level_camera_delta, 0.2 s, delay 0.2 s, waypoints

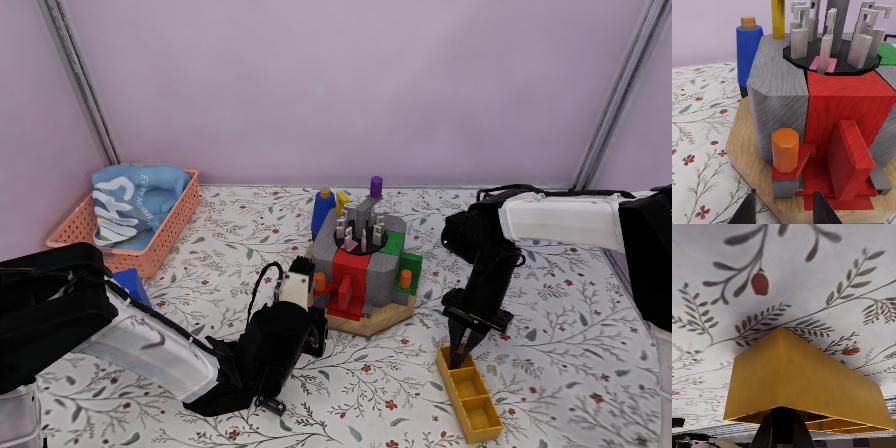R 197 629 410, -27 88 -40, 81 -1 -58, 13. L -44 581 480, 29 27 92, 95 0 -30, 36. Camera 679, 0 65 76, 100 0 0

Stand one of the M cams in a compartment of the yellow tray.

R500503500500500500513 L483494501499500500501
